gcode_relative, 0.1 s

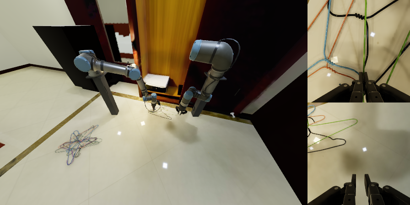R -233 -292 293, 10 4 -99, -51 -85 -8, 20. L 33 16 46, 1 -1 -100, -96 -27 0, 4. Camera -891 -8 1075, 73 2 -68, 3 -100 0

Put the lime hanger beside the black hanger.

T1 G91 G1 X0.0 Y0.0 Z0.0 A0.0 B0.0 C0.0 S20.1
T2 G91 G1 X-17.2 Y5.4 Z-1.7 A0.0 B0.1 C3.7 S0.0
